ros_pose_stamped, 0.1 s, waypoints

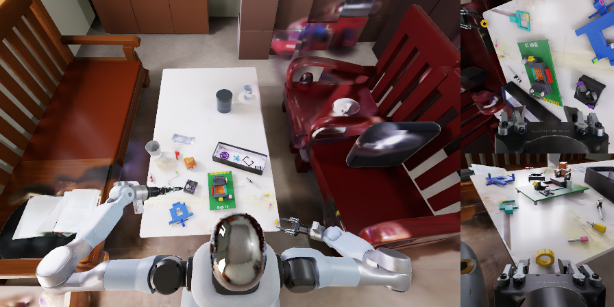R 293 -282 26, 39 77 -50, 89 -45 0, 46. L 432 268 210, 36 -72 -60, 21 69 -69, 62. Camera -90 32 1383, 53 -3 -85, -3 -100 2
right_pose: {position: {x: 0.2934, y: -0.2816, z: 0.0265}, orientation: {x: -0.737, y: -0.456, z: -0.425, w: 0.263}}
right_gripper: {position: 0.0463}
left_pose: {position: {x: 0.4324, y: 0.2676, z: 0.2103}, orientation: {x: 0.025, y: 0.894, z: -0.394, w: 0.212}}
left_gripper: {position: 0.0622}

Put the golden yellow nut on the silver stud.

right_pose: {position: {x: 0.2974, y: -0.2773, z: 0.0244}, orientation: {x: -0.737, y: -0.454, z: -0.431, w: 0.255}}
right_gripper: {position: 0.0462}
left_pose: {position: {x: 0.4321, y: 0.2671, z: 0.2099}, orientation: {x: 0.024, y: 0.894, z: -0.394, w: 0.212}}
left_gripper: {position: 0.0625}
